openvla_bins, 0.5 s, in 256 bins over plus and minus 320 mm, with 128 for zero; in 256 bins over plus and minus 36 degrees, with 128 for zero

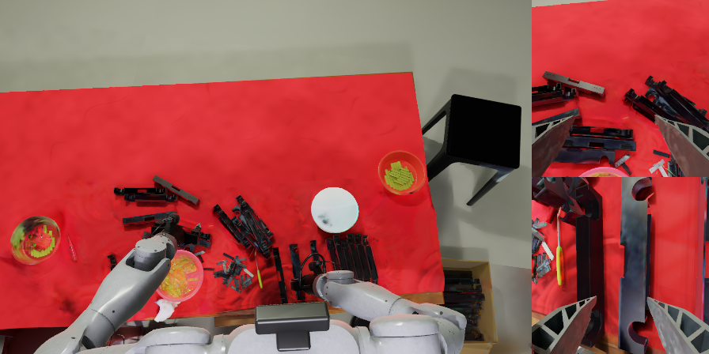R 111 357 1445, -40 16 90, 91 2 41, 50. L -250 147 1333, 17 -29 94, 97 19 -12, 83. Camera 1524, -1 -34 -94

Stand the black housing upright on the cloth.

128 118 131 121 103 135 155 128 128 128 128 128 128 255
